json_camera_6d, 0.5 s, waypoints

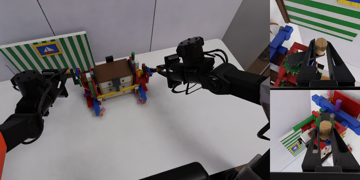R 89 -75 641, -50 -17 85, 18 94 30, 16. L -251 -65 634, 13 -61 78, -10 -80 -60, 15. Camera 663, 0 -52 -85
{"right": {"position": [0.089, -0.075, 0.641], "rotation": [0.846, -0.301, 0.440, 0.179, 0.938, 0.296], "gripper": 0.016}, "left": {"position": [-0.251, -0.065, 0.634], "rotation": [-0.986, -0.003, 0.164, -0.098, -0.795, -0.598], "gripper": 0.015}}

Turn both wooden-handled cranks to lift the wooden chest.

{"right": {"position": [0.080, -0.103, 0.636], "rotation": [0.859, -0.194, 0.474, 0.207, 0.978, 0.025], "gripper": 0.000}, "left": {"position": [-0.247, -0.060, 0.615], "rotation": [-0.993, -0.079, 0.087, -0.028, -0.565, -0.825], "gripper": 0.000}}
